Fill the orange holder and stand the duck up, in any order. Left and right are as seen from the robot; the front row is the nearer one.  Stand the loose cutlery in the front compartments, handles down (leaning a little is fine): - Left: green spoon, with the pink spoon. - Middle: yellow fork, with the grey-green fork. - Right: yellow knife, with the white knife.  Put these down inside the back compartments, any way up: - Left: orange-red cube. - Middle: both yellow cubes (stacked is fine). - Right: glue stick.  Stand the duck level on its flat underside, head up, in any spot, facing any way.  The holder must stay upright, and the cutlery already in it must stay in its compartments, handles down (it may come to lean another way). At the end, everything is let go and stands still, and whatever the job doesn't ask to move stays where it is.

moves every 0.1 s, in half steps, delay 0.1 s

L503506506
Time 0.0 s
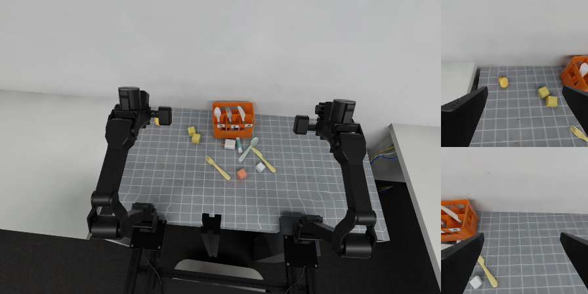C561 R588677373504565576600500495086 L438678385503565576600501495086

L512522521
L524546540496502498500
L538572554494504499500
L551592561494504499500
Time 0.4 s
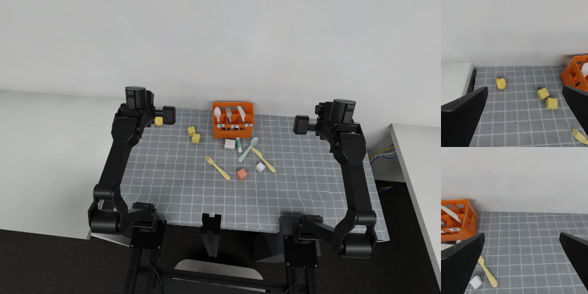C561 R588677373504565576600500495085 L443686392505567574600501493086

L560610560494504499500
L570624553492506499500
L575634541492506499500
L575636526492506501500
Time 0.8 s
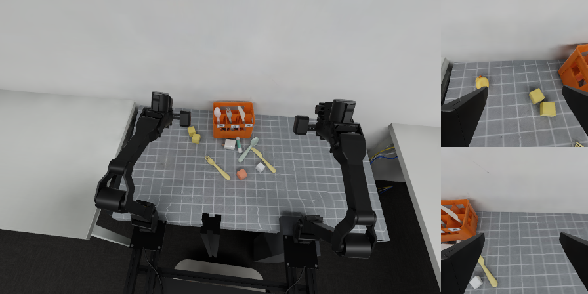C561 R588677373504565576600500495085 L456710402508571570599500489086

L571634511494504501500
L564626497494504501500
L557612486494504501500
L543592484
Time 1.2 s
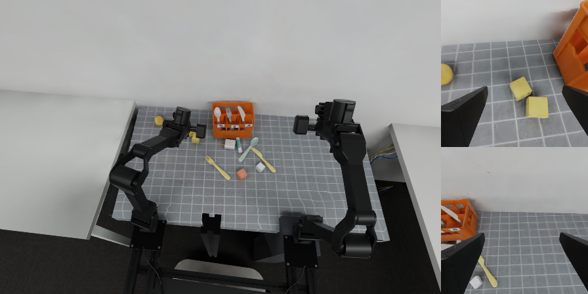C561 R588677373504565576600500495085 L469735402510574567599500486086

L531568485498502500500
L517540488
L507516493
hold
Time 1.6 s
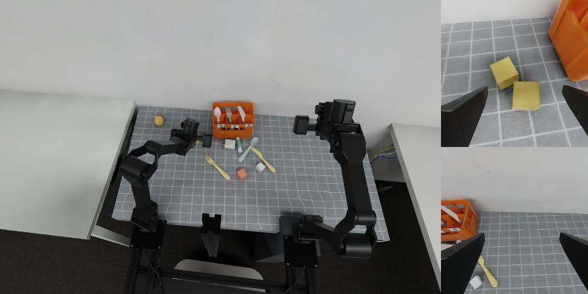C561 R588677373504565576600500495085 L474744400510574566599500485086

hold
hold
hold
L500512502500498500478
L502524502500498500478
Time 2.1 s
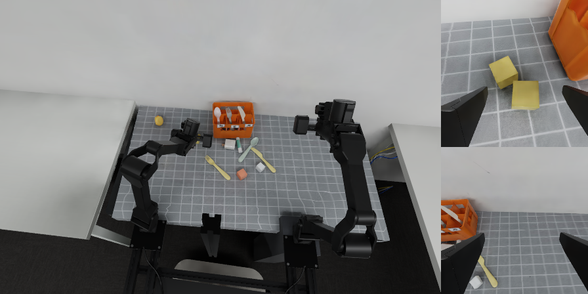C561 R588677373504565576600500495086 L474745400510574567599500485073

L502530500500496500491
L504528500500496500510
L502518500500496500484
L500512498500498500486
